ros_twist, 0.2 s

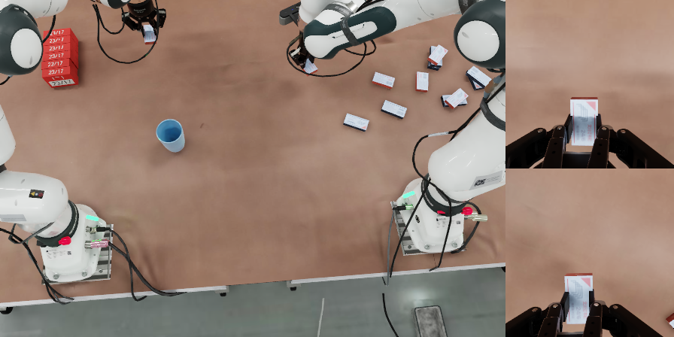R 453 -212 112, 1 0 -100, 42 -91 1, 30. L 611 288 110, 0 4 -100, 6 -100 -4, 35. Camera -277 4 1184, 34 -2 -94, -8 -100 -1

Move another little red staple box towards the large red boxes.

right_twist: {linear: {x: 0.018, y: 0.132, z: -0.027}, angular: {x: 0.01, y: -0.02, z: -0.23}}
right_gripper: {position: 0.000}
left_twist: {linear: {x: 0.031, y: 0.111, z: -0.016}, angular: {x: 0.00, y: 0.01, z: -0.02}}
left_gripper: {position: 0.000}
